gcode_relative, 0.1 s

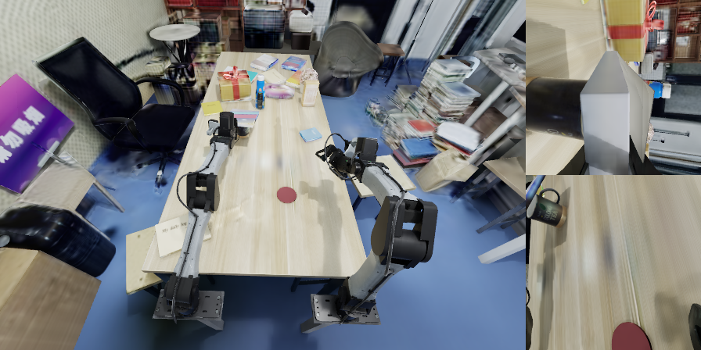R 486 -223 183, 70 44 -56, -11 -71 -70, 98. L 748 187 157, 96 2 -29, 29 -3 96, 18. Camera -113 34 802, 64 -1 -77, 2 -100 3

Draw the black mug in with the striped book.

T1 G91 G1 X0.0 Y0.0 Z0.0 A0.0 B0.0 C0.0 S98.2
T2 G91 G1 X-3.2 Y0.1 Z-2.8 A0.1 B1.3 C0.0 S0.0
